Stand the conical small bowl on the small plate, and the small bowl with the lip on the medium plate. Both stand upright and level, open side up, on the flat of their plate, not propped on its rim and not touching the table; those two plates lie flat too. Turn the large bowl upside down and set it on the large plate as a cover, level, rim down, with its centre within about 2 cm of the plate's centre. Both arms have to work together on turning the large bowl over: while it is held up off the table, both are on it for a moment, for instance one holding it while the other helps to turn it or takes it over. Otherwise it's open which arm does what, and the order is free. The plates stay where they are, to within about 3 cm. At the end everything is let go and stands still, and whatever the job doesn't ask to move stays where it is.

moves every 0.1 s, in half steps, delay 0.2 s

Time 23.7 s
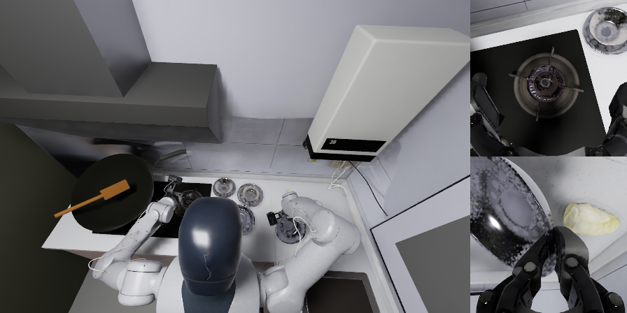C551 R581764354512598516480486597004e579642291 L430738380516560578598502478121e369735281

R468482532519540528497e536512477
R469482535516540530497e540518478 L516500501
R465484534515538534497 L535500502
R467482536515538534497 L564500502497504495491e515496548
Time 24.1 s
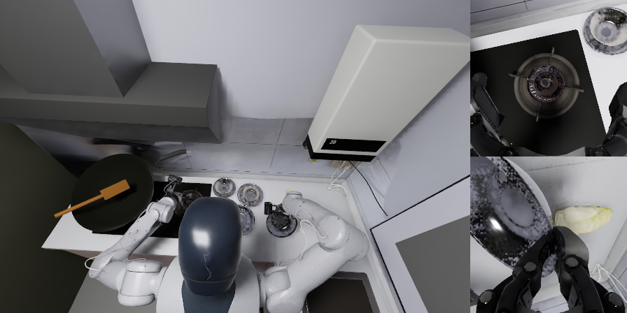C551 R575760360500596528513472595004e584644287 L430738380516560578598502478121e367733282

R469482535513538533497 L582500503495508490491e526500560
R469482535511538534497 L593498504493510488481
R467484536510538536497 L597498503494508486486
R467486536508536538497 L599496504492510485478
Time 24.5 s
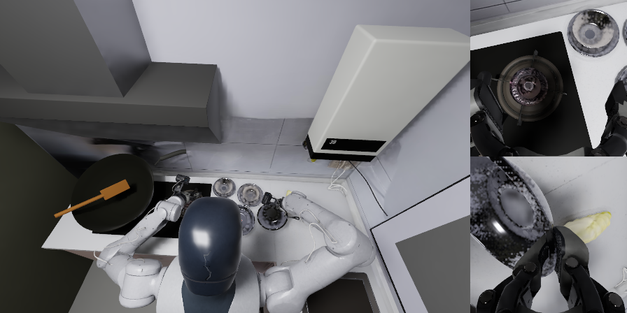C551 R569757367486591539545471584004e590647285 L443738380521561576597498475111e372734291

R465486535507534540497 L598498501492512485485
R463486539505534541497e538544497 L595498503492510483477
R462488539505534541497e538548499 L596500501491510483485e550504544
R462488539502532542497 L595500503490510485478e550500542
